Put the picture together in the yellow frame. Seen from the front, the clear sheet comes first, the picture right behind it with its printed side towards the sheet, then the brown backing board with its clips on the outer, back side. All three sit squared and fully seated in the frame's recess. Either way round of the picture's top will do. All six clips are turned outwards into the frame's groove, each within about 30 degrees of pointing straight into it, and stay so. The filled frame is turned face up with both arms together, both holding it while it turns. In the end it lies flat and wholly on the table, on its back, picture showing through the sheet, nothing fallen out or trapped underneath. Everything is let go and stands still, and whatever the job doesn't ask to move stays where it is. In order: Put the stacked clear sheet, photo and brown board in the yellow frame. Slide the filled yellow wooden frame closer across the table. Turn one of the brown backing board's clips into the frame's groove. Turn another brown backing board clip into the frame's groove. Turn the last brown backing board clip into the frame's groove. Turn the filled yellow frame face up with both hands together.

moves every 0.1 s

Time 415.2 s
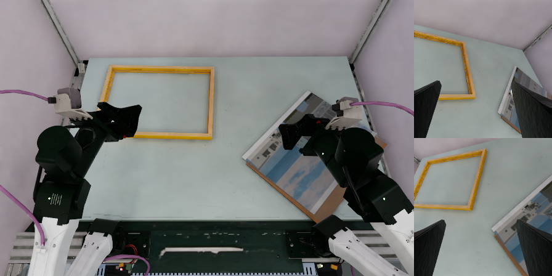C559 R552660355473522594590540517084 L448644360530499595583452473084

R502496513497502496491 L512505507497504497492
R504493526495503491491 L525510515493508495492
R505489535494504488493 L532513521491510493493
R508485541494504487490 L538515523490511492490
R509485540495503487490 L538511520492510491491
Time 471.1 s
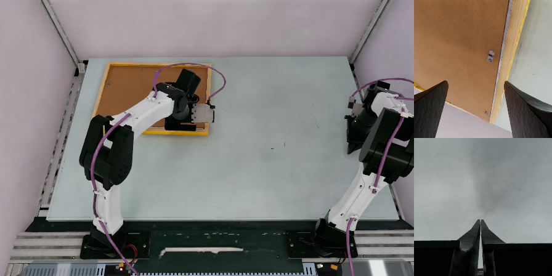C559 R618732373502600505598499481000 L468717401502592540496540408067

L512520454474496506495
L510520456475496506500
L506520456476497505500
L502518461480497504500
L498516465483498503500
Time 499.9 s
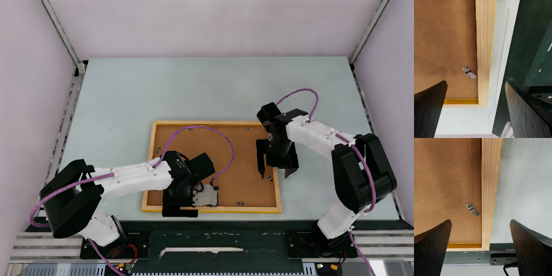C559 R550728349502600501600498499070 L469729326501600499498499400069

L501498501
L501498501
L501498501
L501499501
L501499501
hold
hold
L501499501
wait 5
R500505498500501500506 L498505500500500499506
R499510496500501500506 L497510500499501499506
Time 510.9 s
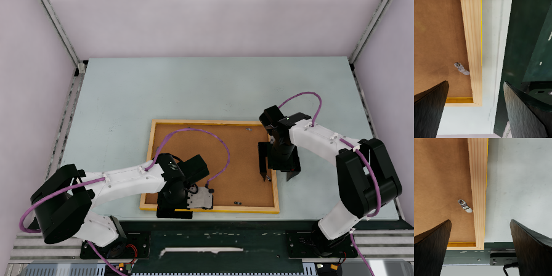C559 R551729347501600502600499498070 L466729325502600500496500400066

R501518497 L497518499
R502520495497501499500 L493520497499499503500
R502521495497501499500 L493520497498499503500
R503522494497501499500 L492521496498499503500
R503521494496501499500 L492519496498499503500
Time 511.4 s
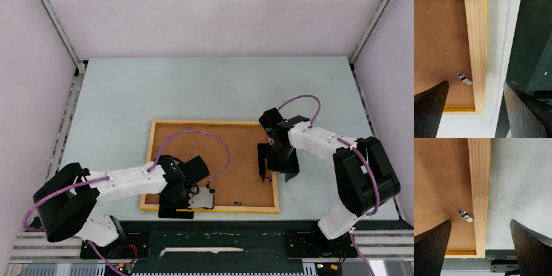C559 R551732347500600503600500498070 L467732326503600500496500400066

R502516494497501499500 L492516495498500503500
R501513495497501499500 L492512495498500503500
R501511494497501499500 L492512495498500503500
R502511494497501499500 L492511495498500503500
R503510494497501499474 L492510494498500503478
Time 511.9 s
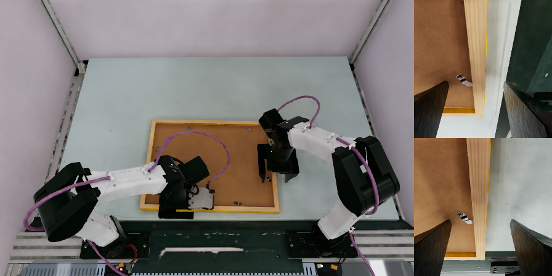C559 R551733347500600503600500498067 L467732326503600500496500400063

R504509494497501499474 L492509493498500503478
R504508494497501499460 L492508493498500503460
R505507493497501498473 L492508491498500503473
R505507493496501498467 L492508492498499503468
R508507494497501497482 L491508491497500504479
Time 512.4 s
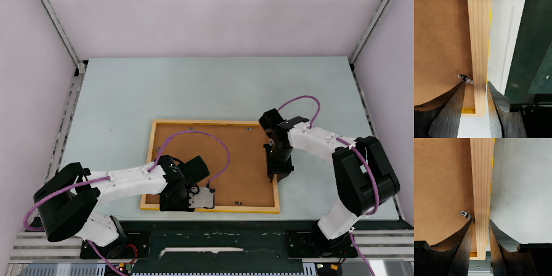C559 R551732347501600503600499498016 L467732325504600500497500400020

R505507494497501498489 L491508492498500503481
R503507494497500499493 L492508494499501503492
R503507494497500499493 L492508495499500504492
R503507494497500499493 L491508495499500504492
R503507494497500500490 L491508495499500504490
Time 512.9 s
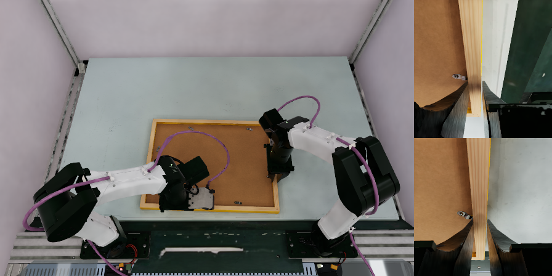C559 R552732347501600503600499497014 L467732325504600499497499400014

R503507494497500499490 L492508496500500503490
R503507494497500499490 L493508496500500503490
R503507494497500500490 L492508496500500503490
R503507494497500500490 L492508495499500504490
R503507494497500500490 L492508495499500504490
R503507494497500500490 L492508495499500504490
R503507494497500499490 L492508496500500503490
R503507494497500500490 L492508496500500503490
R503507494497500499490 L492508496500500503490
R502507494497500499490 L492508495499500504490
R503507494497500499490 L492508495499500504490
R503507494497500499490 L491508496499500504490
R502507494497500499514 L491508496499500504490
R502507494497500499507 L491508496499500504490
R503507494497500499506 L491508495499500504490
R500507494 L491508495499500504490
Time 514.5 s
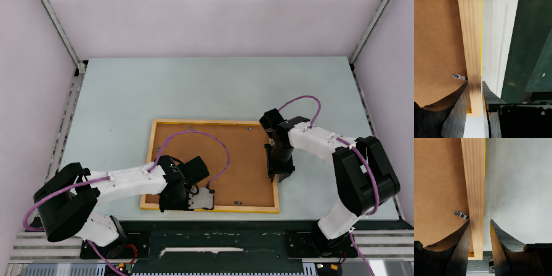C559 R552732347502600503600498497021 L467732325504600499497499400014

R499507494497501501500 L491508496499500504490
R499507494497501500500 L491508496499500504490
R500507494497500500500 L491508496499500504490
R500507496497500500500 L492508495499500504490
R500507499497500500500 L492508495499500504490
R500507501497501500500 L491508496499500504490
R500507503497501501500 L491508496499500504490
R500507503 L491508496499500504516
R500506503 L491508496499500504516
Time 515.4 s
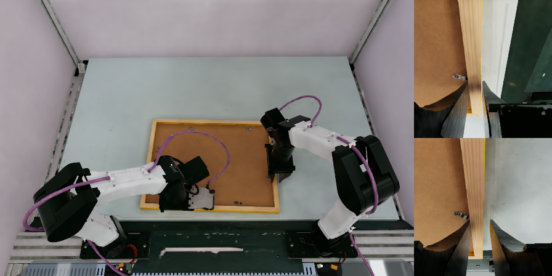C559 R552733347501600501600499497021 L467732324504600498497499400021

R500506503 L491508496499500504515
R500506503 L493508499501500503500
R500506503 L493508500501499503500
R500506503 L493508499
R500506503 L493508499
R498501500499500499522 L493502501501499503513
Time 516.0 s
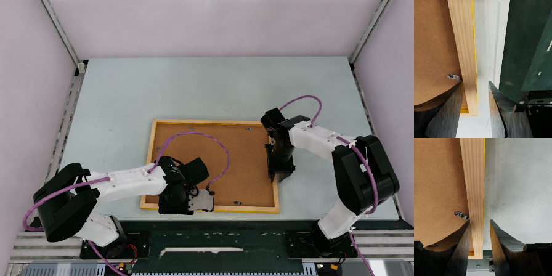C559 R553733347501600501600499497023 L467732324503600498496498400030

R496495497499500499522 L493497502501499503513
R496492497499500499531 L494494503501499503524
R495489498499501500515 L496491503501500502516
R494486500500501501525 L498488503501500501525
R493483502500501501515 L499484503500500500515
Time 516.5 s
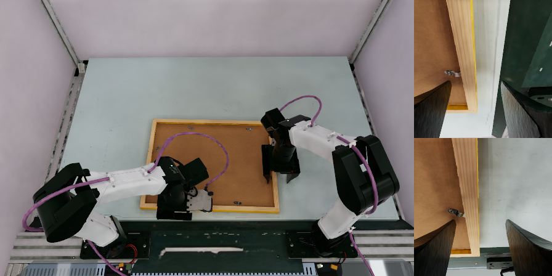C559 R554732346503600500600497498064 L465732323500600498496498400064

R493484503501501501511 L501485504501500499511
R493486503 L504485505
R493489502 L505488505
R493490502 L505489505
R493490503502501502500 L506490505
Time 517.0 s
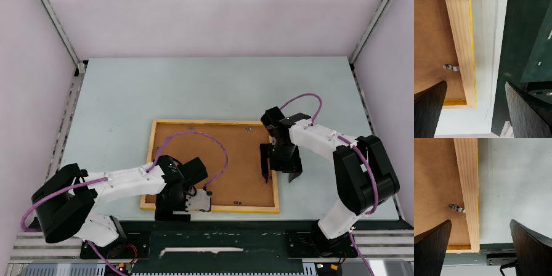C559 R554731346503600499600497498070 L464731323499600497497497400070

R493490504502501502500 L506490506
R492490504502501502500 L506490506
R492490504502501502500 L506490506
R492490504503501502500 L506490506
R492490504503501502500 L506490506
R492490504503501502500 L505491505
R492491504502501502500 L503494503
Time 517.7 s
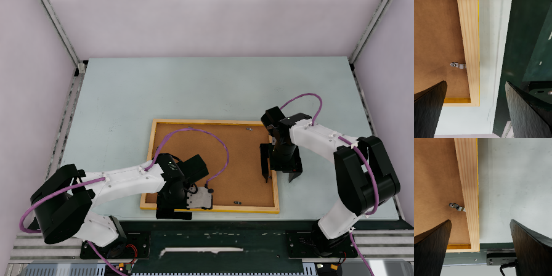C559 R554730346503600499600497498070 L466729325502600499497499400070

R492491504 L500497500
R493492504
R495493503
R495494502
R495494502
R495494502
R495494502
R495494502
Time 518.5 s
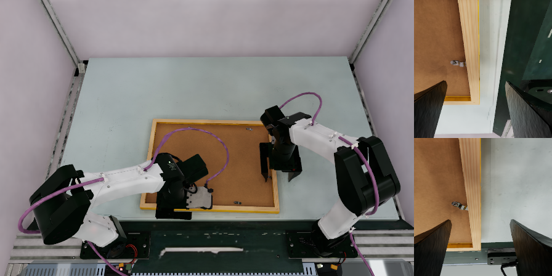C559 R553729347503600500600497497070 L465728324501600499496499400070

R495494502
R496496502
R498498501
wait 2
R498505499
R497510498
